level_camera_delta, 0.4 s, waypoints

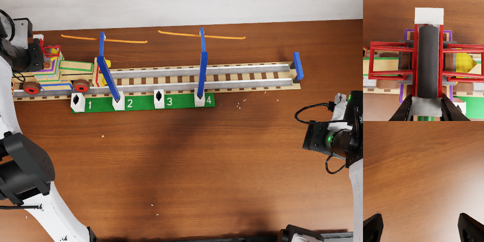R 346 708 236, 11 92 36, 96 0 -29, 68. L -407 706 466, -5 86 51, 99 0 11, 24. Camera 899, 0 93 37, 100 0 0

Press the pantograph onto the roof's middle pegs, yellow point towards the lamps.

R500500501500500500501 L500531493491499499476
